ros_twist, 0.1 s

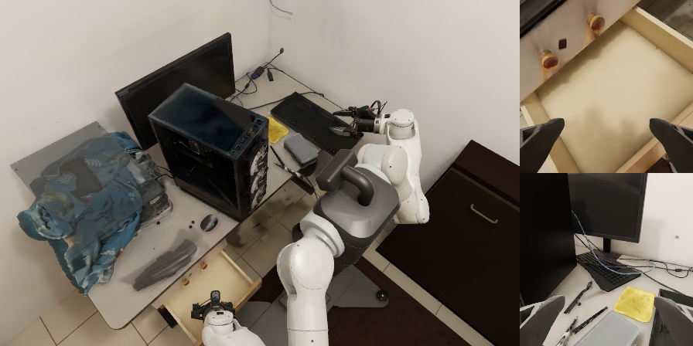R 259 -400 259, 90 37 -23, 38 -92 0, 82. L 215 394 -36, 48 -21 -85, -68 -70 -21, 81. Camera -70 463 1194, 35 -43 -83, -77 -64 1

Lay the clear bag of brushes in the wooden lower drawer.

right_twist: {linear: {x: 0.000, y: 0.000, z: 0.000}, angular: {x: 0.00, y: 0.00, z: 0.00}}
right_gripper: {position: 0.082}
left_twist: {linear: {x: 0.135, y: 0.036, z: 0.093}, angular: {x: 0.32, y: 0.15, z: -0.61}}
left_gripper: {position: 0.082}
